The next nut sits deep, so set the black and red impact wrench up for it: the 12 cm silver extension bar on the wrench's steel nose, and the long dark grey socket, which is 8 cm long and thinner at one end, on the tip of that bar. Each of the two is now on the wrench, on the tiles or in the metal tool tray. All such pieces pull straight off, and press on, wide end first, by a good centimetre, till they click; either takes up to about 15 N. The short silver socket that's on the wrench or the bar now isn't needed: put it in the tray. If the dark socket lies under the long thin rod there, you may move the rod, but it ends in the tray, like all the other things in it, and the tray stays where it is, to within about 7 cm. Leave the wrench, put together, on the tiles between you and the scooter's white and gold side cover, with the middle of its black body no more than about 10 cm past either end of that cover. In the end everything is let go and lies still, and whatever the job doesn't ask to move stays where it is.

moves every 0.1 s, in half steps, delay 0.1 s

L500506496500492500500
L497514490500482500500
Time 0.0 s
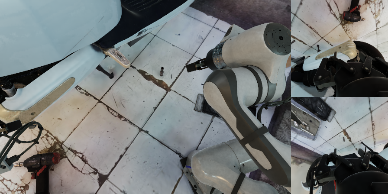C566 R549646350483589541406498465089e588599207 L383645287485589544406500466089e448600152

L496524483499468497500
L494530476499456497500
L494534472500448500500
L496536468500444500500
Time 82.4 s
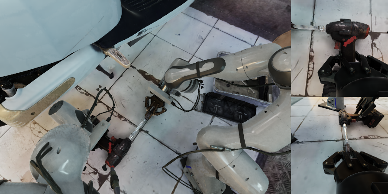C566 R501733324452563438421500561023e610613321 L447733288535591477447499415057e456582234

R499494497 L504500500
R501496496 L504500500
R501498496 L504500500
R501498496 L504500500
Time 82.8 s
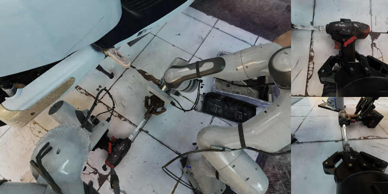C566 R501732324452563438421500561023e609612321 L447733288535591477447499415057e456582234

L504500500
L504500500
L504500500
L504500500
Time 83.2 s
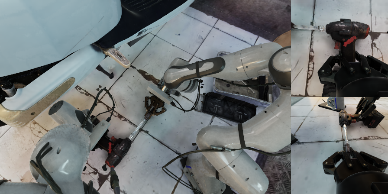C566 R501732324453563438421500561023e609612321 L447733288535591477447499415057e456582234

L504500500
L504500500
L504500500
L504500500
L504500500
R494502500 L504500500
R492502499 L504500500
R489502496 L504500500
R486502492 L504500500
R483502489 L504500500
R481502484 L504500500
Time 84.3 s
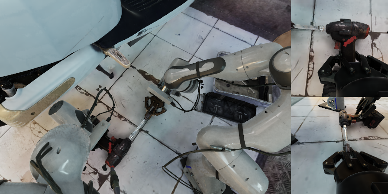C566 R501732323453563438421500561023e609611320 L447733288535591477447499415057e456582234

R477500478 L506500500
R473498476497500501490 L507500503
R469498470 L511500509502496501490
R500500500500500500490 L500500500500500500490
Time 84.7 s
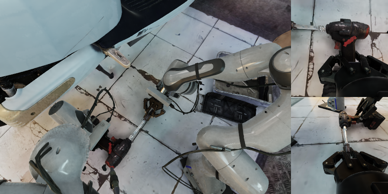C566 R499732321453563438421500561023e609611320 L447733287535591477447499416057e456582234

R500500500 L500500500
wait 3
R503500503
R506500507
R506500507
R506500507
R506500507
R504500506
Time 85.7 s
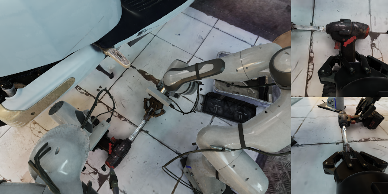C566 R499732321452563439421500562023e609611320 L447733287535591476446499416057e456582234

R504500506
R502500505
R503500503
hold
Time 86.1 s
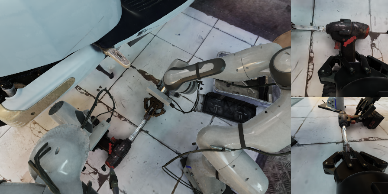C566 R500732322452563439421501562023e609611320 L447733287535590476446499416057e456582234

hold
hold
hold
hold
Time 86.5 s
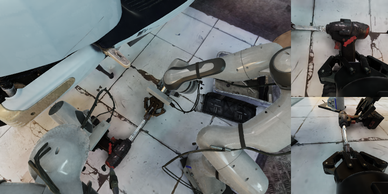C566 R500731322453563438421500561023e609611320 L447733287535590476446499416057e456582234

R496502494
R491502490
R484500481500502500490
R477500471
R469498459497504501490
R462496455497506503490
R456494448497506503490
